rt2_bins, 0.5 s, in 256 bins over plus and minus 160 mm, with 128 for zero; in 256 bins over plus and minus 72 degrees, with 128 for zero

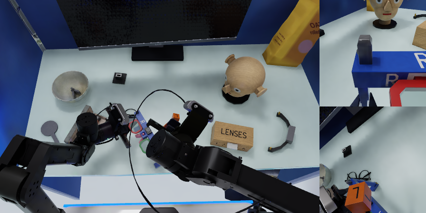R 246 -44 280, 77 12 -63, -32 -77 -55, 12. L 347 68 97, 47 -85 -24, -88 -48 0, 8. Camera -4 -5 864, 46 -1 -89, -2 -100 0

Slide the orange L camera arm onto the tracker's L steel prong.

0 113 154 100 145 188 93 255 128 128 128 128 128 128 255
